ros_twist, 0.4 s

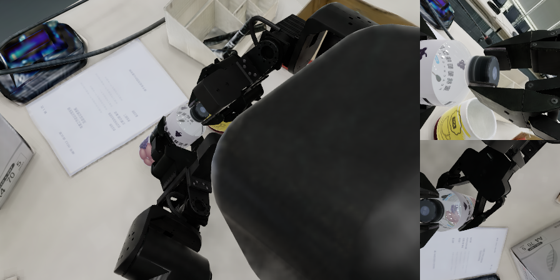R 404 -123 202, 30 45 -84, 94 3 35, 31. L 432 -83 128, 80 -50 -34, -60 -59 -54, 66. Camera 73 119 944, 34 -26 -90, -61 -79 0

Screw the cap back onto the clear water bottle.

right_twist: {linear: {x: -0.003, y: 0.000, z: -0.001}, angular: {x: 0.31, y: 0.47, z: -0.87}}
right_gripper: {position: 0.000}
left_twist: {linear: {x: -0.002, y: 0.002, z: -0.005}, angular: {x: 0.00, y: 0.01, z: 0.00}}
left_gripper: {position: 0.025}
